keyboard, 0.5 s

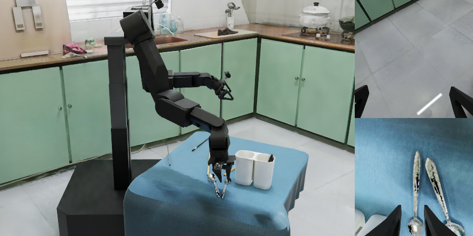R 189 804 1485, 16 99 -5, -95 16 26, 27. L 304 697 2300, 82 56 10, 2 15 -99, 99. Base. Camera 856, 0 34 94, 100 0 0

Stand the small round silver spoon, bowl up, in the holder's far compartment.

R> d1 f27
